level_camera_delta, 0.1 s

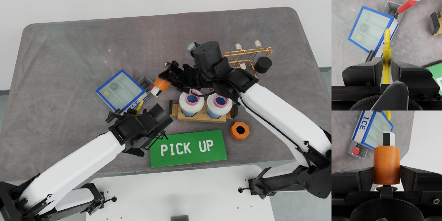R -6 554 313, -75 58 33, -60 -80 3, 42. L -106 623 209, -22 81 54, 89 39 -23, 13. Camera 796, -1 94 35, 100 1 0

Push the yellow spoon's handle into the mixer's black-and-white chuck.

R500500500500500500485 L517487505504520510487
